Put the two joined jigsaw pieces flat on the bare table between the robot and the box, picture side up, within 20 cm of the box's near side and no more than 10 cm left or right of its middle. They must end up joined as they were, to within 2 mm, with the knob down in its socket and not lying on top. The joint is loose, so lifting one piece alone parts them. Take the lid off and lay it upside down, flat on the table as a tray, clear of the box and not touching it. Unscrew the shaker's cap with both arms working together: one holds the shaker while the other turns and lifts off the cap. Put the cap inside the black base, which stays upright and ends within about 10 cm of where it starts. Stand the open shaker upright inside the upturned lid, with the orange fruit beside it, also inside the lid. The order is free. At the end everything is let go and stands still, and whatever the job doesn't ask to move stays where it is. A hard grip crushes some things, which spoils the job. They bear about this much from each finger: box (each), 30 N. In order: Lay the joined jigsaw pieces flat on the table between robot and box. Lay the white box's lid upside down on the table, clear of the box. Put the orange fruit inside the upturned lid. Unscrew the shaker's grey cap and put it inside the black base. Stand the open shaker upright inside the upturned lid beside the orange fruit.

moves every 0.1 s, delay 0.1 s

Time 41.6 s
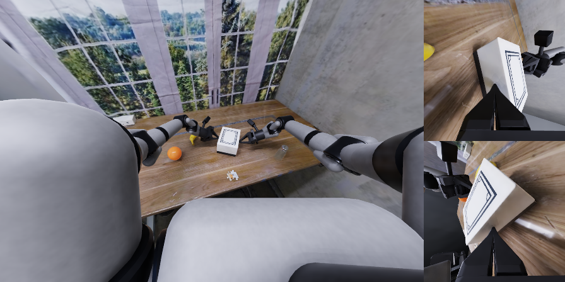C546 R539626372414551505548576543000e586558296 L508626380584551517554424464000e446559301

R497498499 L504499499
R498498500 L503499499
R498498500 L503500499
L503499499
L503499499
R499498501 L503499499
R499498500 L503499499
L503499499
L503500499
R499498501 L503499499
R499498501 L503500499
L503499499
L503500499
R499495500 L503495499
R499490499 L503490499
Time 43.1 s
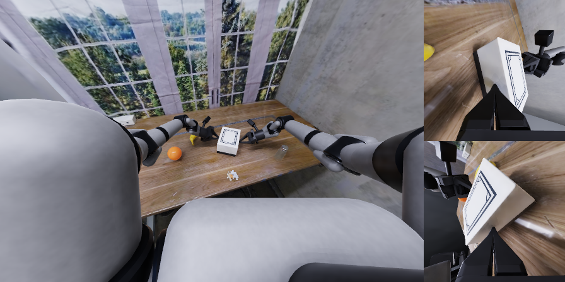C546 R539626372415552505549576543000e587558296 L508626381584552517554424463000e446559301

R499480500 L503480499
R499473501 L503470500
R500466502 L503463499
R500463502 L503459500
R500463502 L503460500
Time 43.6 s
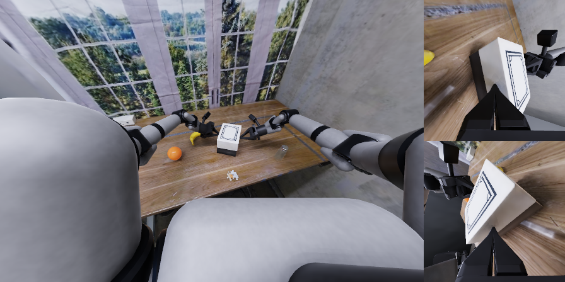C546 R538615372414551505548577542000e590555295 L508616380583553518555425464000e442556300

R501464502 L503460499
R497469499503498500500 L500464496502502499500
R494473496506497499500 L498467494505503500500
R488480489511494499500 L491475486511505502500
R484485485516492498500 L486481479515508503500
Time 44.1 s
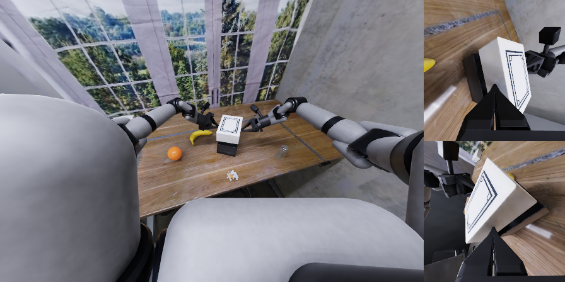C546 R537600371415553505548573549000e595549292 L506602379582554519556428459000e434550297

R478491478521488498500 L479486473520510505500
R474497473524486497500 L475490469523512506500
R472499473526485497500e516507479 L473492465524513506500
R471498474526484497500e511508483 L471493465524513507500
R469500475527483496500 L470495465524514509500
